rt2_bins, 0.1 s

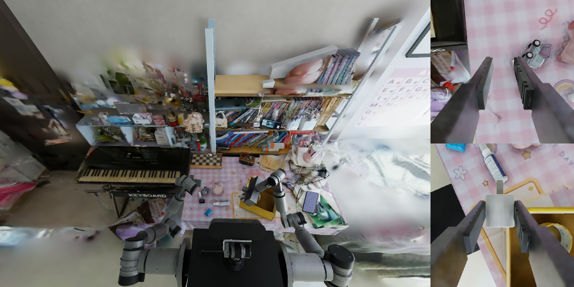R 395 -93 193, 17 37 -91, 92 -40 1, 25. L 496 240 154, 43 -3 -90, -9 -100 -1, 20. Camera -112 44 1203, 70 4 -72, 4 -100 -2

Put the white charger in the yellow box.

0 131 122 124 128 130 128 235 128 128 128 128 128 128 198
